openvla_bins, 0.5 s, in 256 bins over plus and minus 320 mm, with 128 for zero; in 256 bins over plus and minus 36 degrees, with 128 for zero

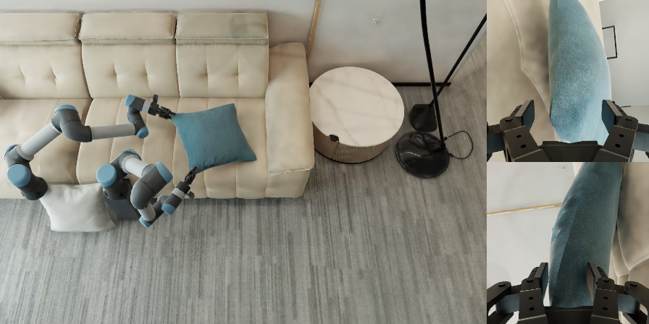R -281 45 2388, 53 -80 26, -4 28 96, 38. L -433 -284 2517, 93 33 16, 24 -21 -95, 66. Camera 2673, 0 -45 -89

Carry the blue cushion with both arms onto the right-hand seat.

128 128 128 128 128 128 0 136 131 129 128 128 128 198
